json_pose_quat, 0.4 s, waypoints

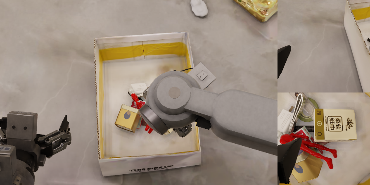R 463 -36 97, 26 -2 -96, -75 -64 -19, 86. L 423 222 231, 81 -10 -58, -12 -99 0, 98. Camera 113 42 1055, 39 -2 -92, -4 -100 0
{"right": {"position": [0.463, -0.036, 0.097], "rotation": [0.049, -0.896, 0.424, -0.124], "gripper": 0.086}, "left": {"position": [0.423, 0.222, 0.231], "rotation": [0.030, 0.888, -0.055, 0.455], "gripper": 0.098}}

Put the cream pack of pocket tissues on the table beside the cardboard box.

{"right": {"position": [0.474, -0.036, 0.039], "rotation": [0.048, -0.887, 0.447, -0.109]}}
